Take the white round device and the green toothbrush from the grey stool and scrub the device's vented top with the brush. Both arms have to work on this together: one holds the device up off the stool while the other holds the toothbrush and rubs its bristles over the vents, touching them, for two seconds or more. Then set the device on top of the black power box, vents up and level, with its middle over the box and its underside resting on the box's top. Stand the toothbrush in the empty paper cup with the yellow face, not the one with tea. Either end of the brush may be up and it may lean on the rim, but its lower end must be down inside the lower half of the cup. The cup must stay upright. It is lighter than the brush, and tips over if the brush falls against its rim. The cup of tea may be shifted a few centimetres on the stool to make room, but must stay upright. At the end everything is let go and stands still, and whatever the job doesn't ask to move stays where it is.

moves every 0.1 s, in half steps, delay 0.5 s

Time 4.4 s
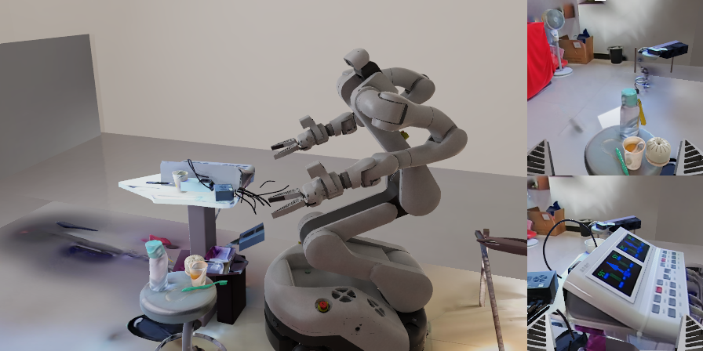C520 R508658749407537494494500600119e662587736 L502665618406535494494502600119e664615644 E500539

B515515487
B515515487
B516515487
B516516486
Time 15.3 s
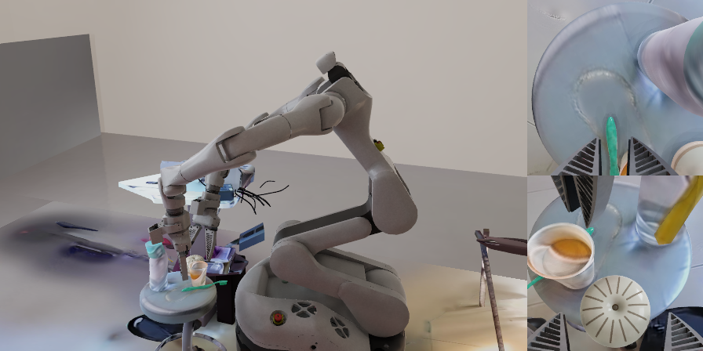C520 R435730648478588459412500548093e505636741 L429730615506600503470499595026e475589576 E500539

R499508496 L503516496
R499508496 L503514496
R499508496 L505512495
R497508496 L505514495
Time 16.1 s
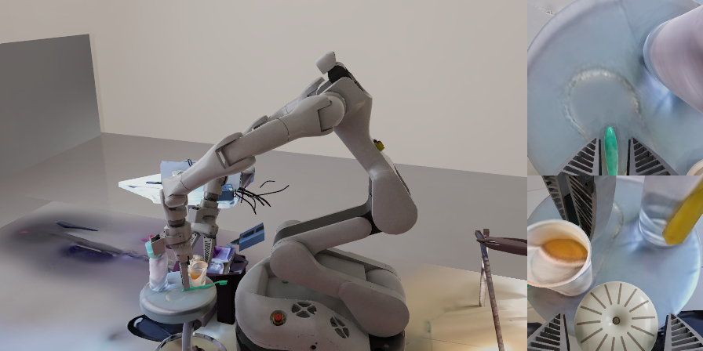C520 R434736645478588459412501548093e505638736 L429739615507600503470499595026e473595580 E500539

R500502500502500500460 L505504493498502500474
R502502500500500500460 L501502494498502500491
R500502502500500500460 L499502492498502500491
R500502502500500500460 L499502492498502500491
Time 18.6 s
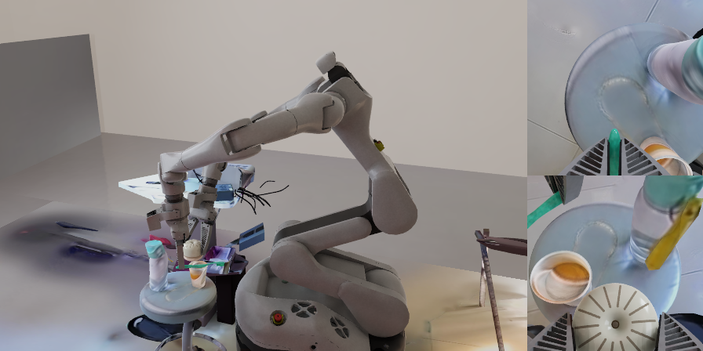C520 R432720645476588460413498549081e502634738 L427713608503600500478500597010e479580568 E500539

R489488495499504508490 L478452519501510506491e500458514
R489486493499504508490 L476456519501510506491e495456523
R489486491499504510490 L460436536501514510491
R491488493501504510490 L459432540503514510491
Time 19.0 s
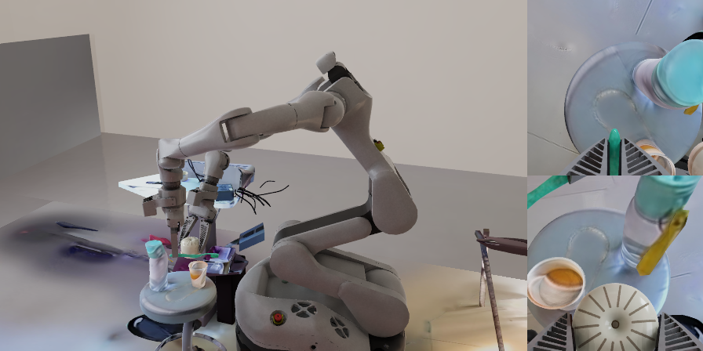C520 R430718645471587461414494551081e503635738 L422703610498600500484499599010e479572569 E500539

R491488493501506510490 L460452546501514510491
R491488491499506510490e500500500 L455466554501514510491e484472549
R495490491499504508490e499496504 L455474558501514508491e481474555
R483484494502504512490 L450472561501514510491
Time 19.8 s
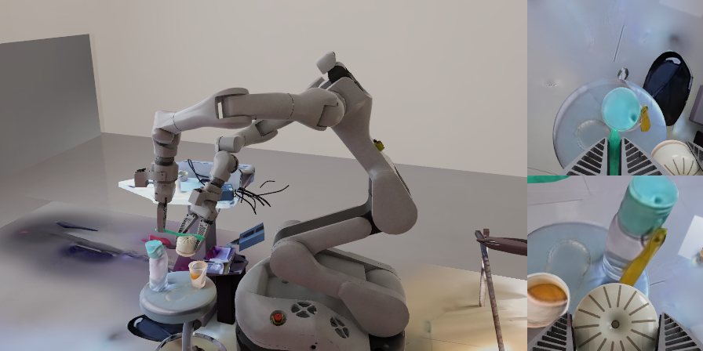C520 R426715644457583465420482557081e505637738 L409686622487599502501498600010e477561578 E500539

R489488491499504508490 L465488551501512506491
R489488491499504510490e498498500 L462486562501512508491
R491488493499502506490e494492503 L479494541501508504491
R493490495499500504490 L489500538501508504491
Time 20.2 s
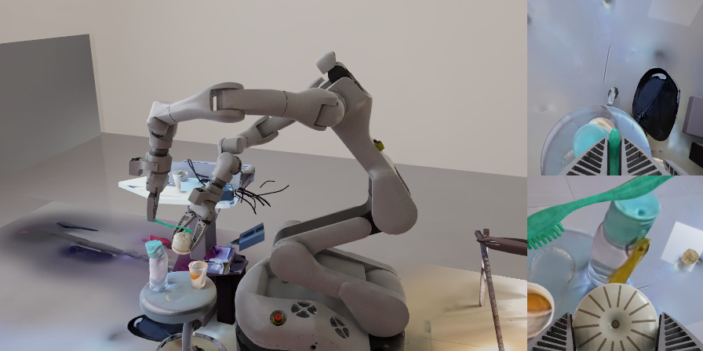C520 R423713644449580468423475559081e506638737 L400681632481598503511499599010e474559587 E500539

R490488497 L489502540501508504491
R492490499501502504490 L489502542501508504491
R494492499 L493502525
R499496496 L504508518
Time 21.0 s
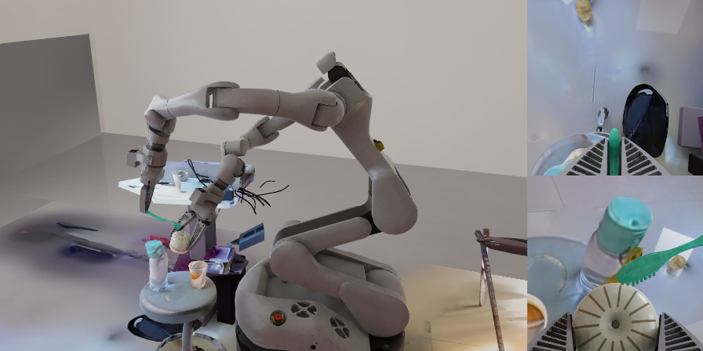C520 R421711643443576470427470561081e507639737 L390680647474597505522501598010e470561599 E500539

Re493490505 L507506507
R494496499 L507506505
R496498503 L507506505
L507508505
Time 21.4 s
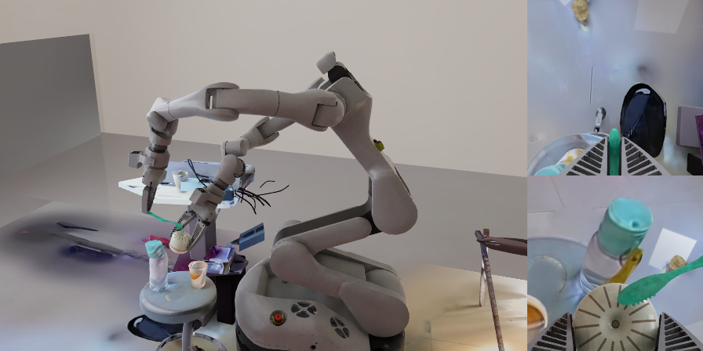C520 R421711643443576470427470561081e507639737 L392682649474596505523501597010e470561599 E500539

L507506505
L504504503
hold
hold
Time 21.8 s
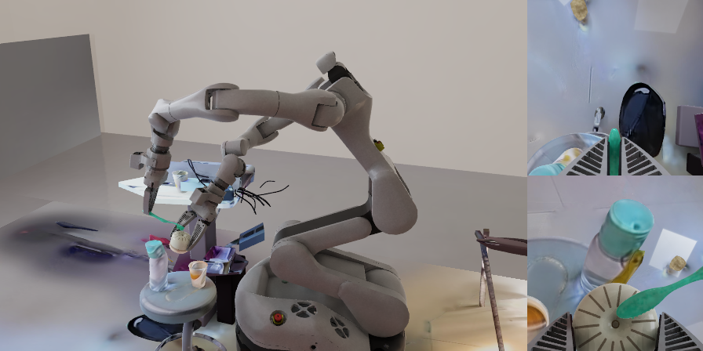C520 R421711642443576470427470561081e506638737 L393683650474596505523501597010e470562599 E500539

hold
hold
hold
hold
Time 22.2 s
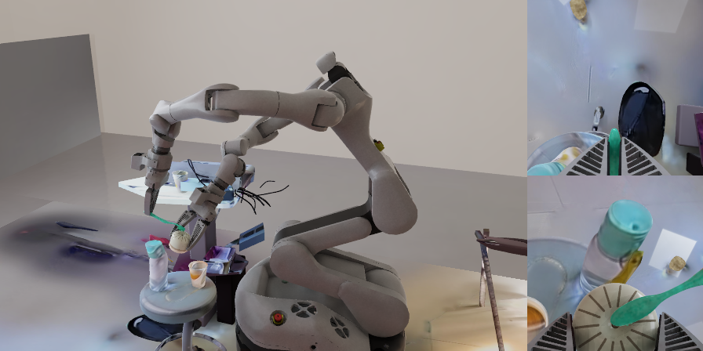C520 R421710642443576470427470561081e506638737 L393684650474596505523501597010e470562599 E500539

L503510504505500495491
L503522506507500493491
L495518505503500496491
L485510508
L484502500
L487502490500502502491
L500504484
L513506480
L519506489501500504491
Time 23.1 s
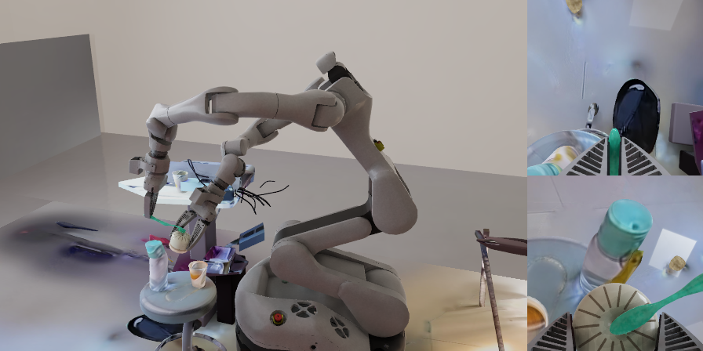C520 R421711642443576470427470561081e506638738 L393687651477597508521497598010e469565600 E500539

L518504498e507498461
L513500510
L507498519501500504491
L493496523
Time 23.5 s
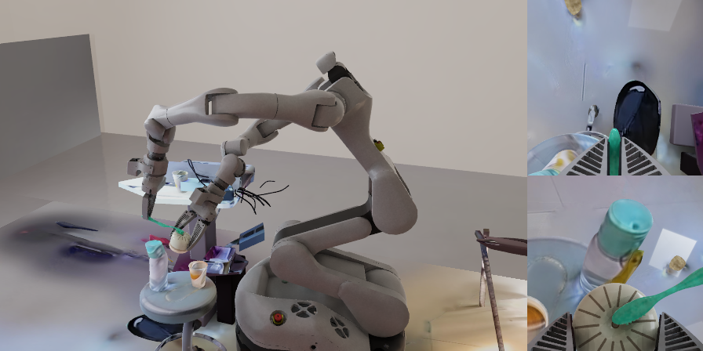C520 R421711642443576470427470561081e506638738 L392689649477597509522496597010e469565600 E500539

L483492522
L478488513500500502491
L478490505
L485494492502500502491
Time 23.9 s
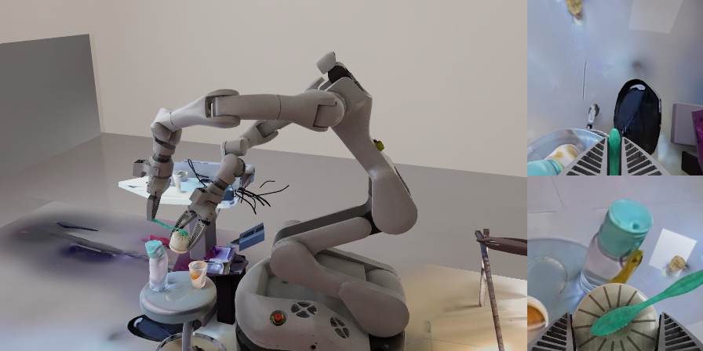C520 R421711642443576470427470561081e506638738 L395689649474596509522497597010e470565595 E500539

L492496483
L505500479501502504491
L511504480
L519504489
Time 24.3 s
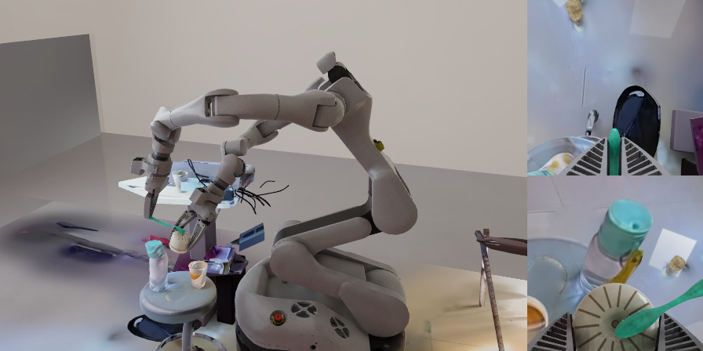C520 R421711642443576470427470561081e506638738 L392688652473596509522497598010e470565597 E500539

L518504498501500504491
L512500511
L504498518
L491492521501500504491
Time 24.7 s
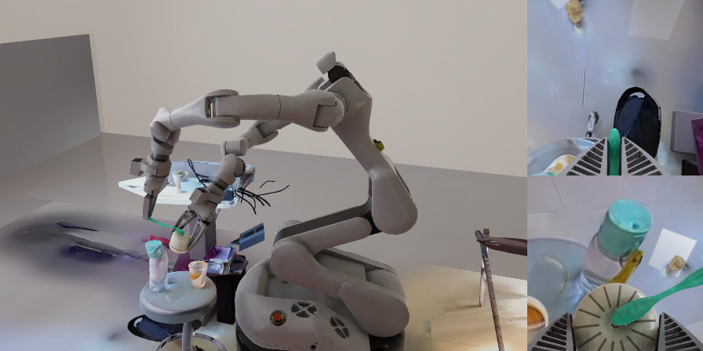C520 R421711642443576470427470561081e506638738 L392688649472595510522496597010e470565594 E500539

L483488524
L478488513
L474490503500500502491
L485494492
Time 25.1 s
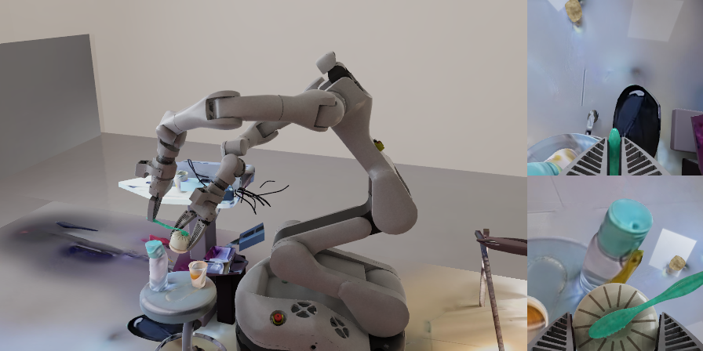C520 R421711643443576470427470561081e506638738 L396690649470595510522497597010e471565590 E500539

L492496483500502502491
L503500479
L515506480501500504491
L519504489
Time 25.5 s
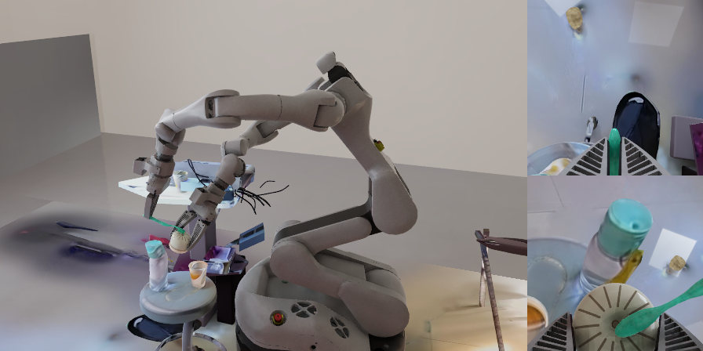C520 R421711643443576470427470561081e506638738 L392688652468594510522497598010e470565592 E500539

L520504497
L512500513
L505498520501500504491
L493492523
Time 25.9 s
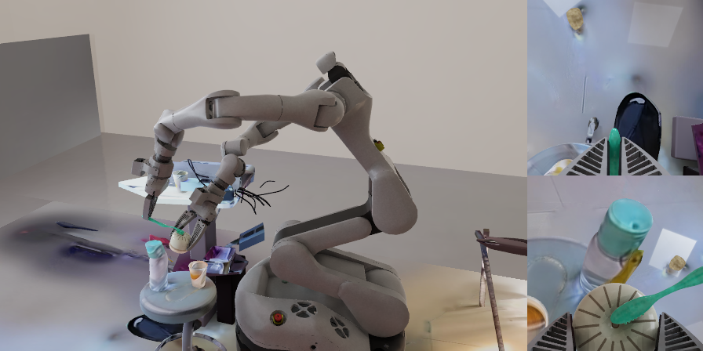C520 R421711643443576470427470561081e506638738 L392688649468594511522496597010e471565591 E500539

L483490524501502504491
L476488513
L476490503
L482492488500500502491
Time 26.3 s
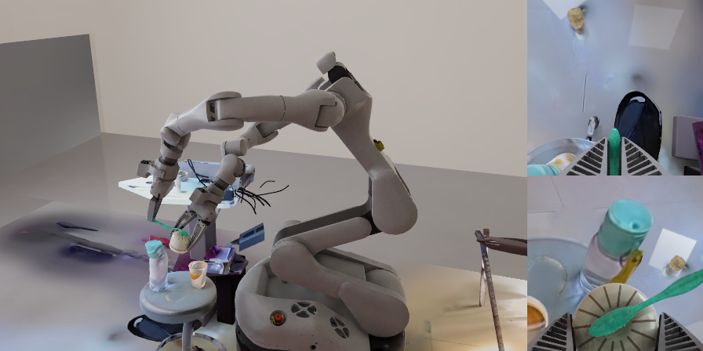C520 R421711643443576470427470561081e506638738 L395689649466593511522497598010e472565587 E500539

L489496481
L501500480501500504491
L511504480
L517496494
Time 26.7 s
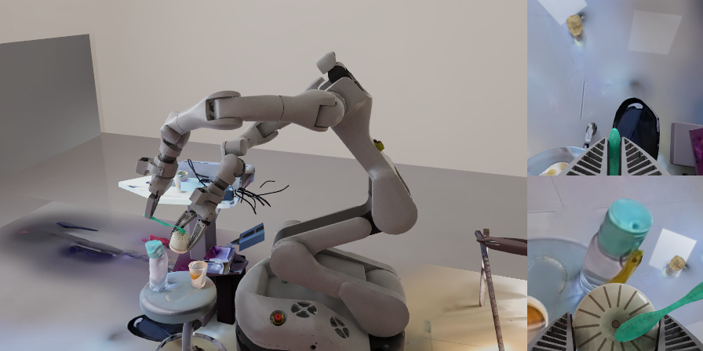C520 R421711643443576470427470561081e506638738 L392688652464593511522497598010e471565589 E500539

L517486504
L509486509
L505468507
L503448506e512464496
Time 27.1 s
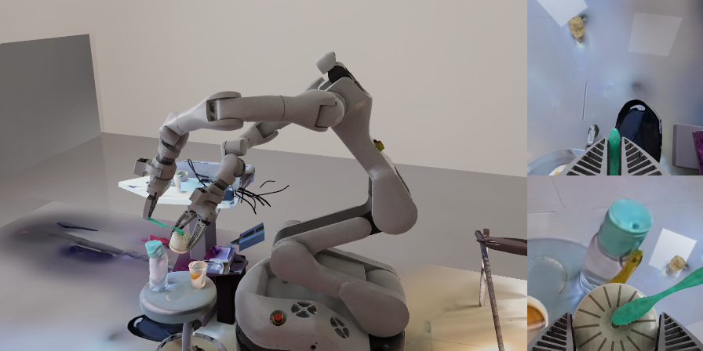C520 R421711643443576470427470561081e506638738 L392688649463592511522496598010e472565587 E500539

L501458506e510470499
L499480504
L503496504
hold
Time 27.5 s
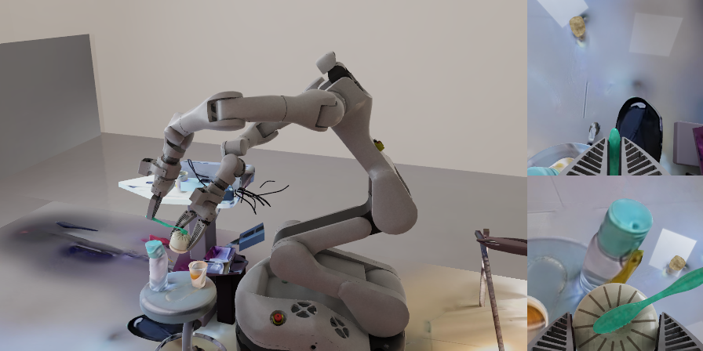C520 R421711643443576470427470561081e506638738 L395687649463592511522497598010e473564584 E500539

hold
hold
hold
hold
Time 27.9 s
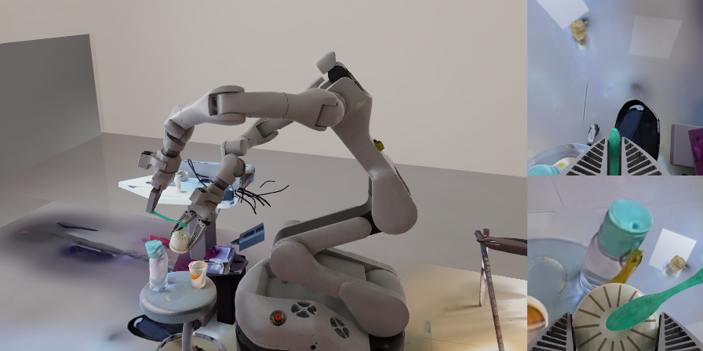C520 R421711643443576470427470561081e506638738 L395681649462592511521497598010e474560584 E500539

hold
R502500502 L496488501502502502491
R503500504 L492476501503504504491
R507494509 L480450501503506508491
R512490513500500498490 L472432502505508509491
R512492511 L476442499505506507491
R517478524499498494490 L471436508507508509491
R527458535499496490490 L460418519510512515491
R526446545498496488490 L456428534510514517491
R524444545500496488490 L461450544510514517491
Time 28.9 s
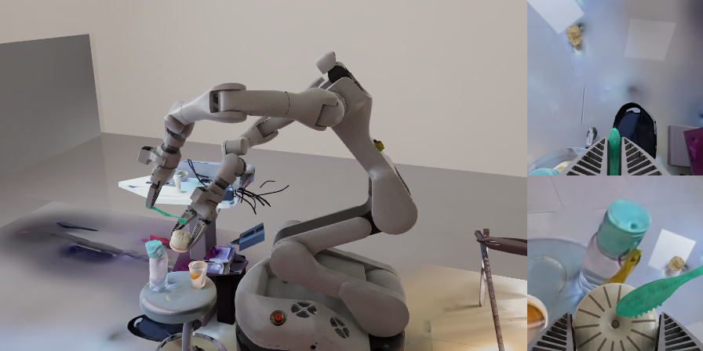C520 R422710643443576470427470561080e506638739 L394675650461591514525496597010e476558582 E500539

R522448541501496490490e482450545 L468466545508514515491
R521448540501496490490e482442547 L467474553510514515491
R516444542499496490490 L466480561512514517491e490526501
R516442542499496490490 L464482563512514517491e486532502
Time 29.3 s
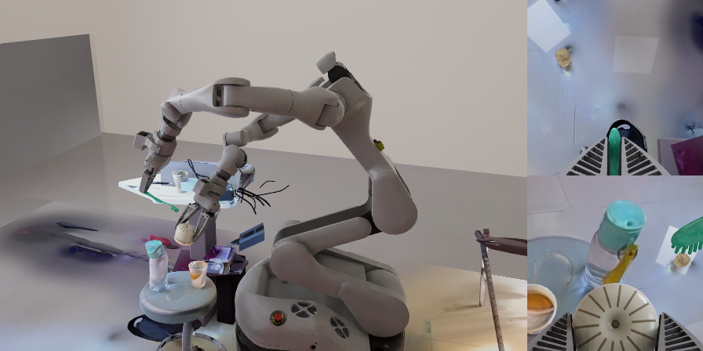C520 R426704648447579468425475561080e506635744 L389662654456587523533492594010e478554579 E500539

R510464529501498494490 L480500535507508507491
R514466528501498494490e490448532 L480498535507510509491
R523454533498496488490e493432541 L471484554510514515491
R514436541497498490490 L468482565512514517491
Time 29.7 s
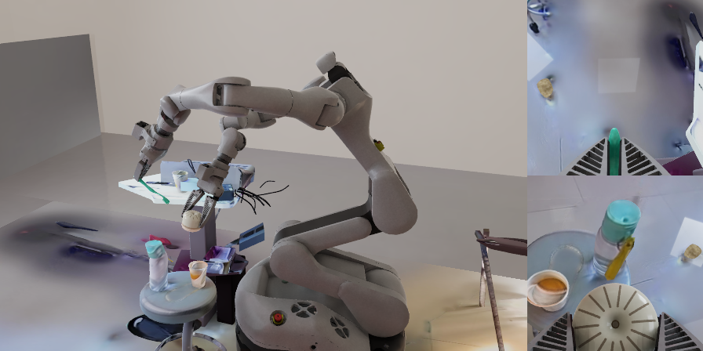C520 R432694655456583465421482559080e503626752 L382654665450580533544490589010e479554579 E500539

R516438546499498490490 L479480567512516517491
R524444547500496488490e505434540 L489478570513518518491
R522448543501496490490e507430537 L492478564510516517491
R521450550499498494490 L509478565512516517491
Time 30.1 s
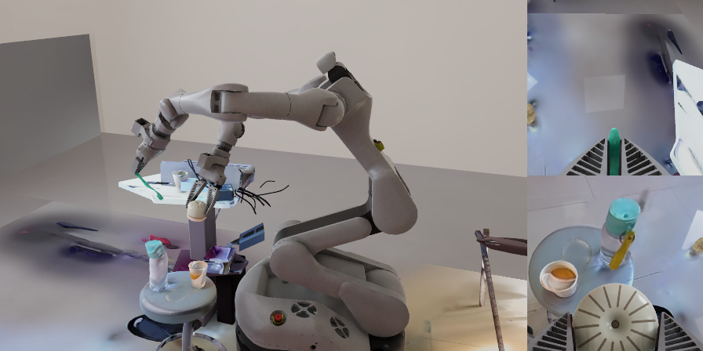C520 R436686660463585464418488557080e501617758 L378651674447573543552488585010e477558580 E500539

R526458555499498494490 L517474568512516517491e494536489
R530468557499498494490 L520476562512516515491e496538488
R529478563e545462548 L523490553512516515491
R530488571e558464553 L526484559512516517491
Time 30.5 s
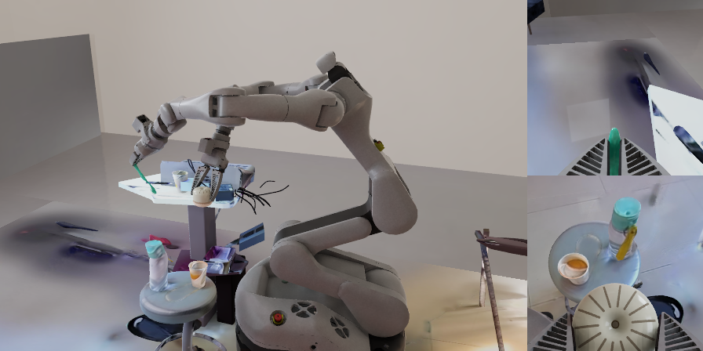C520 R441675668471588462416496555080e502606766 L374647688444563554563489577010e475561582 E500539

R523484566 L524476561512516517491
R524494559 L524474561512516517491
R526502555 L527474563512518517491
R525504549 L526476559512516515491
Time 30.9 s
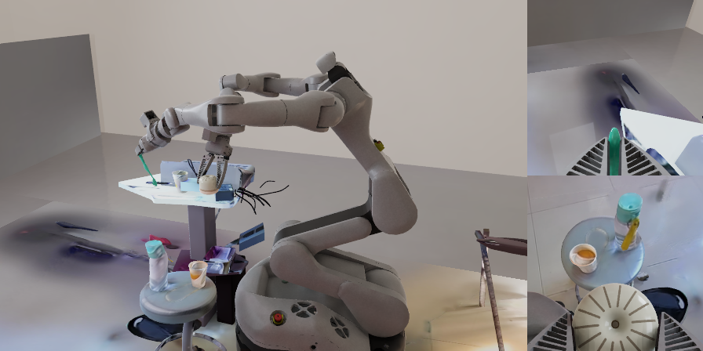C520 R447668678476588460415501553080e507598774 L378642701445552566572490568010e474567581 E500539

R516504530e533486518 L515484538507510509491
R511506523e526486513 L510488531507508507491e495524505
R505502520 L508484529507508509491e495526505
R507506519 L512496527505508507491
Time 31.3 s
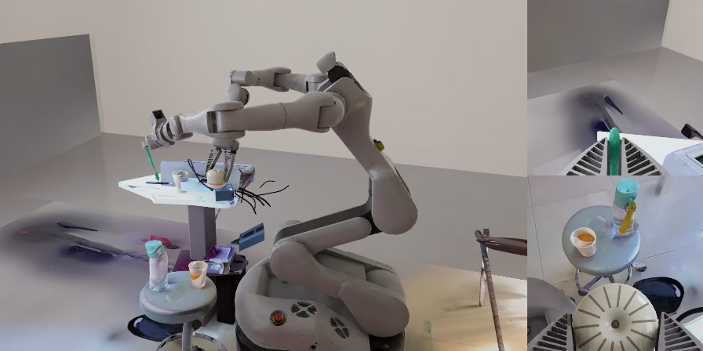C520 R453666690475588460415500553080e518594783 L383637713448540575580494559010e473571582 E500539

R510510515 L509494523503506508491
R510510511 L504490518503504506491
R509514509 L504492512503504504491
R507516507 L503494510503504504491
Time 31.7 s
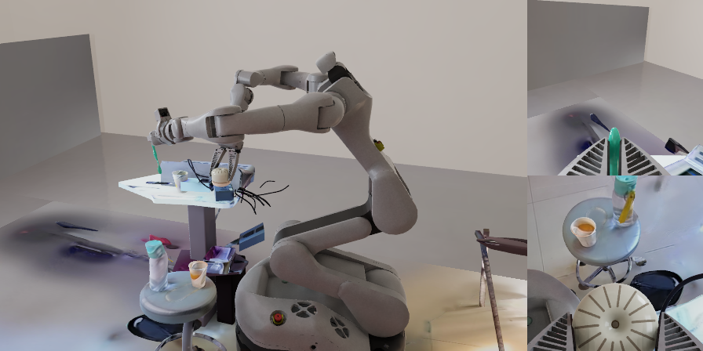C520 R456667696475588460415500553080e526593787 L386633721451532581585496552010e471574584 E500539

R509516505 L501494508
R506514503 L501494508503502504491
R506514503e502494502 L501494504
R506516501e502492500
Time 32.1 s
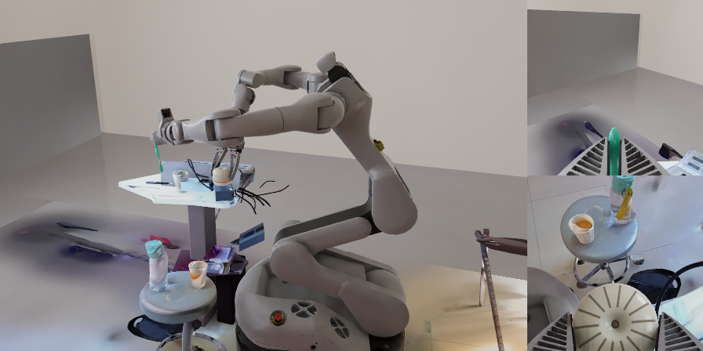C520 R457668698475588460416500554080e529593788 L388632725453529584587498549010e471577585 E500539

R494500501
R494500501
R498504502
R500504502
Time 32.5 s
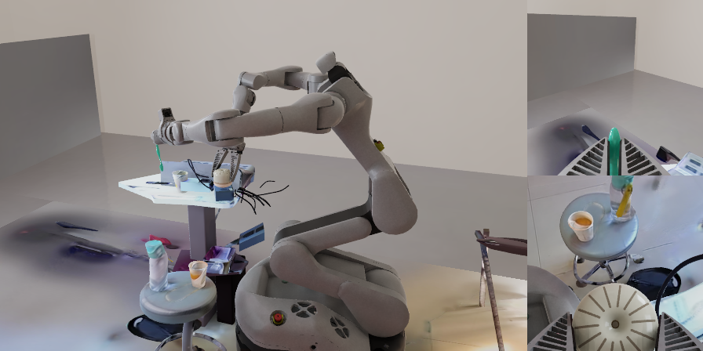C520 R458670699475588460416500554080e531594788 L389632726454527585588499548010e470577586 E500539

hold
hold
hold
hold
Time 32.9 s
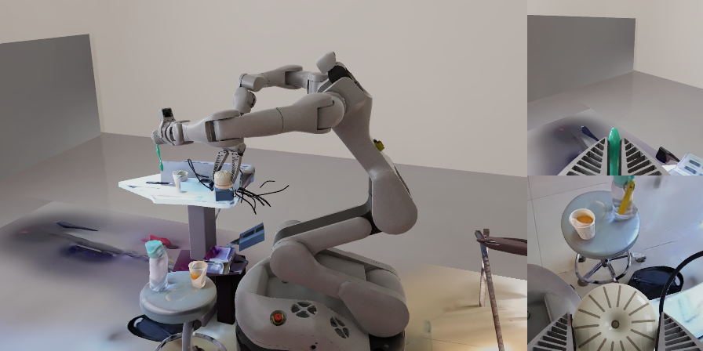C520 R458671699475588460416500554080e531593789 L389632727454527585588499548010e470577586 E500539

hold
hold
R500502500502500498530
R500502500500500498530
R502500500500500498527
R502500502500500500506
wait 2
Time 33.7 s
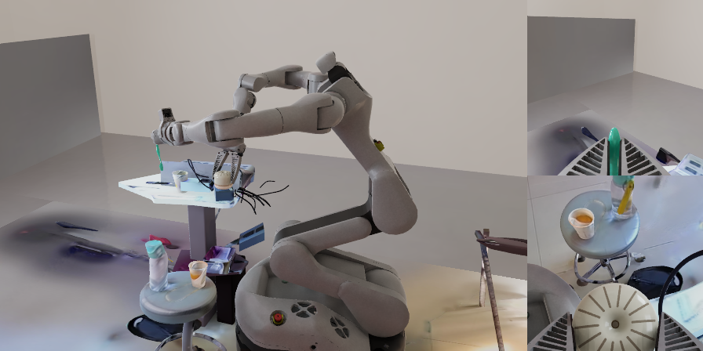C520 R458672699475588460415500553081e532593789 L389631726454527585588499548010e470577586 E500539

hold
R500492502
R500486502
R503466506
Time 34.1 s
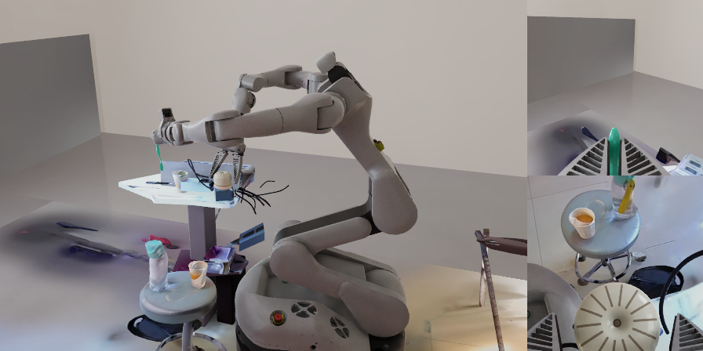C520 R458672699476588460415501553108e531593789 L389631726454527585588499548010e470577586 E500539

R505450505
R504438512
R502430516
R490436530500504502500
R476446544498508502500
R465462555498510502505
R456472562498512502505
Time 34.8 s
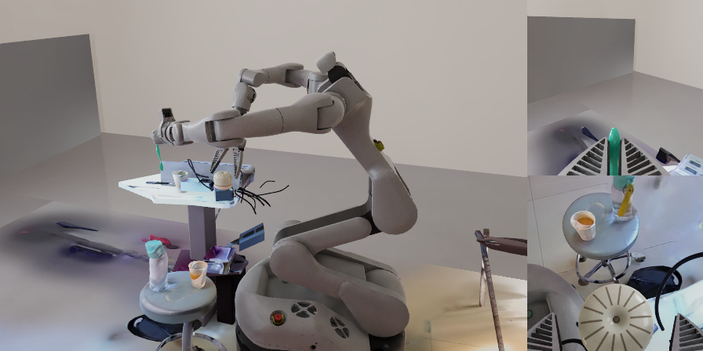C520 R459665701476589460415501553108e532590789 L389631726454527585588499548010e470577586 E500539

R461480554498510502500
R459482554498510502505
R455484556496510503505
R455484558496510503500
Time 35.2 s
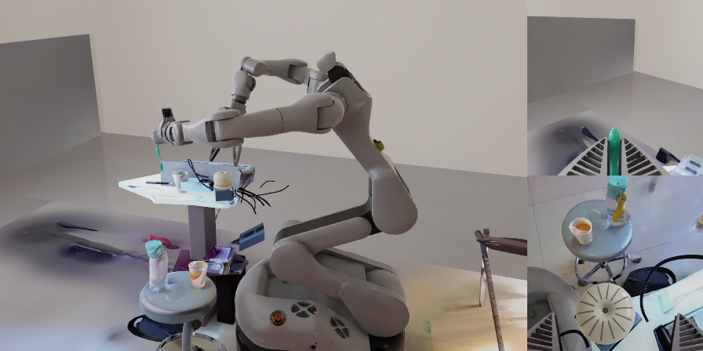C520 R457655707475588460417501556108e533587790 L389631726454527585588499548010e470577586 E500539

R457486558496510503500
R457486558498510502500
R459486554498510502500
R462478549498508502505
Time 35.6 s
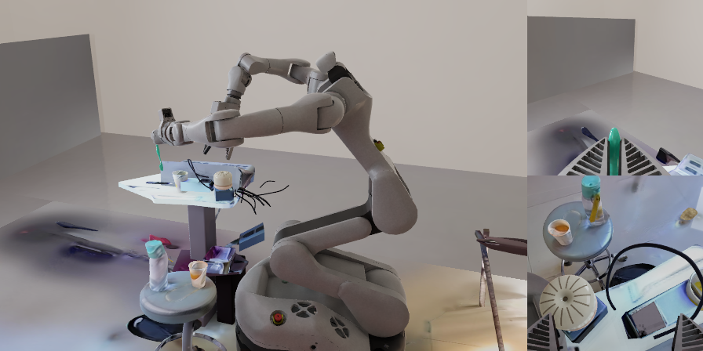C520 R449652718471588462421501561113e536587791 L389631726454527585588499548010e470577586 E500539

R465474543498506502505
R470474534498506502500
R481482521
R483474520
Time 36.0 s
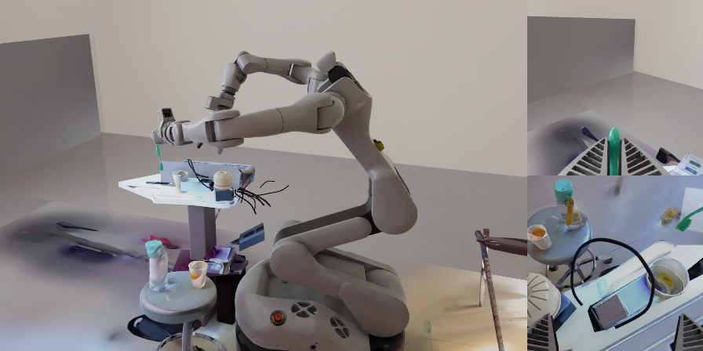C520 R440649730467587462425501567114e537587791 L389631726454527585588499548010e470577586 E500539

R479462527
R481462521
R485472510
R492484503
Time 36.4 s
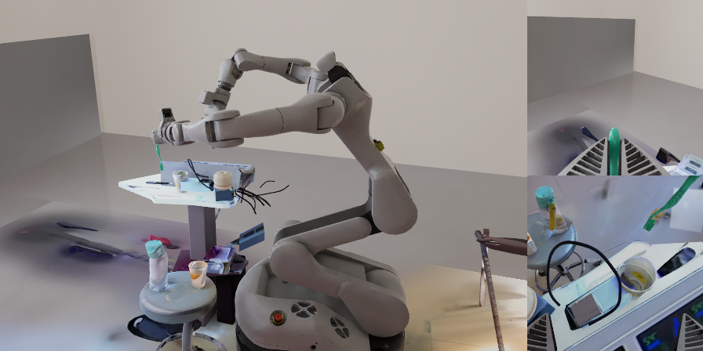C520 R434645738465586463429501570118e536586791 L389631726454527585588499548010e470577586 E500539

R496492501
hold
hold
hold
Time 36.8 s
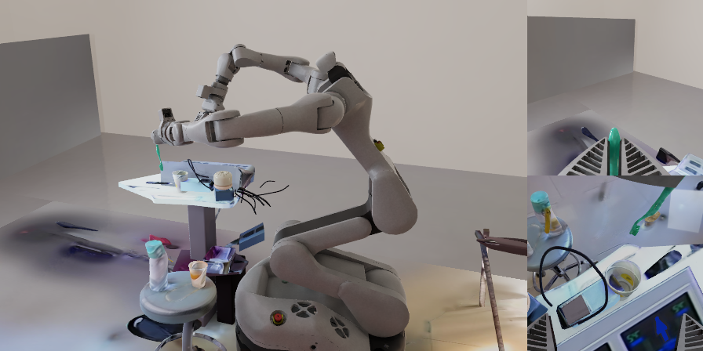C520 R431640742465586463429501570118e534584790 L389631726454527585588499548010e470577586 E500539

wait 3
L509502505
L518502512500504500491
L539504523502510500491
L557506531502512502491
L570510537502514502491
L572510537502516500491
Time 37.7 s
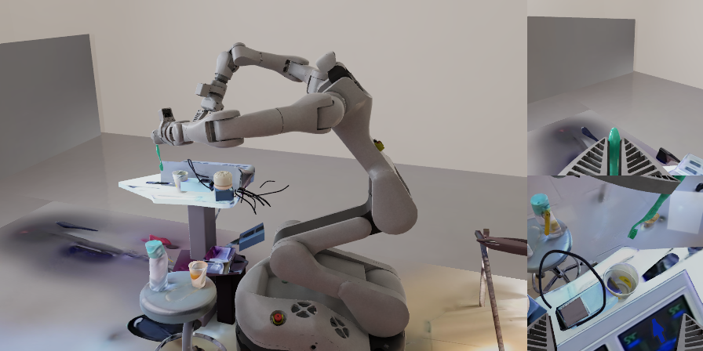C520 R430638743464586463429500570118e534584790 L389631726454527585588499548010e470578586 E500539

L546506524500510500491
L537512521500508500491e500522500
L544518524500510500491e498528502
L539546517500508498491
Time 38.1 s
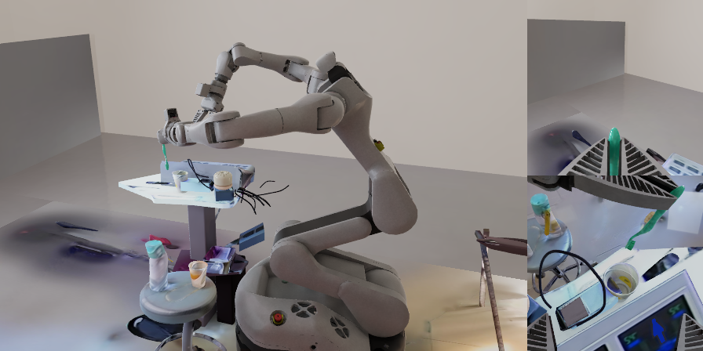C520 R430638743464586463429500570118e534584790 L396632731459525588591500542010e470579586 E500539

L524552511
L511554505
L506554503
L506550501
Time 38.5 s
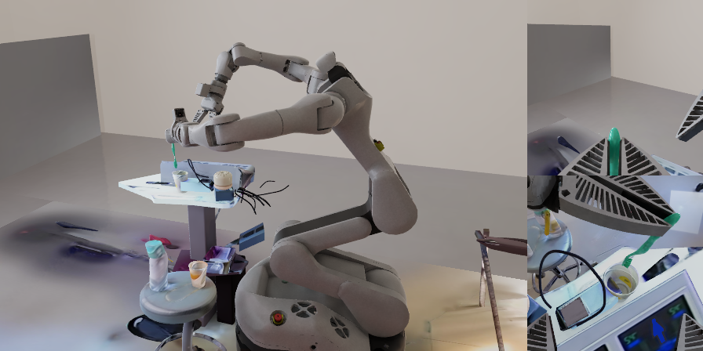C520 R430638743464586463429500570118e534584790 L405632735465523591593500536010e470581586 E500539

L506546501
L506540501
L508536499
L506524501e504522499
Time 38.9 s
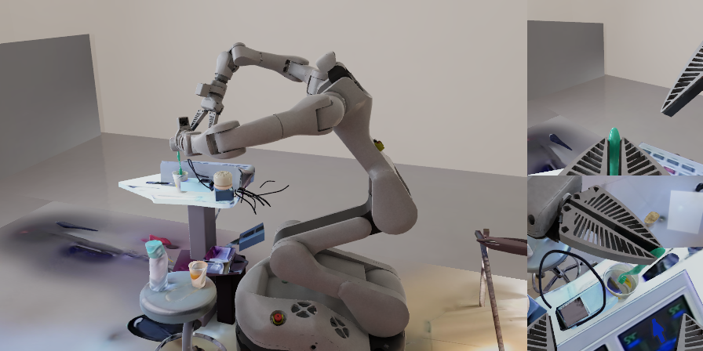C520 R430638743464586463429500570118e534584790 L408641737467524591594500534010e470587587 E500539

L504520501e502518500
L504526501497500496491
L506522501
L505516505496502499491
